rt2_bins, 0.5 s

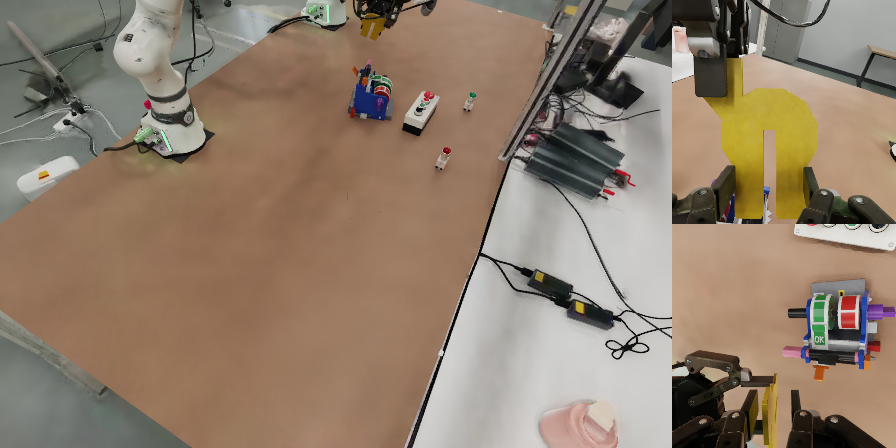R 471 -12 331, -31 35 -88, 19 -89 -42, 32. L 405 17 277, 20 -90 -39, -93 -30 21, 59. Camera 859 -1163 863, -24 55 -80, 88 47 6

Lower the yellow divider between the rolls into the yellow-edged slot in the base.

0 127 128 128 128 129 129 163 128 128 128 128 128 128 201
